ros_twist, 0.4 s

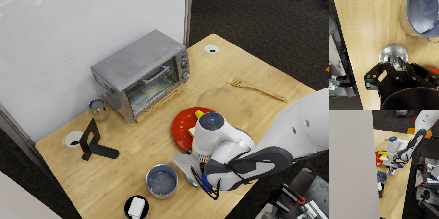R 455 131 23, 0 0 -100, 100 1 0, 35. Camera 262 486 902, 46 -42 -78, -67 -74 0

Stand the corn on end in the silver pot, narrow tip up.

twist: {linear: {x: -0.001, y: -0.001, z: 0.009}, angular: {x: 0.00, y: 0.00, z: 0.00}}
gripper: {position: 0.035}
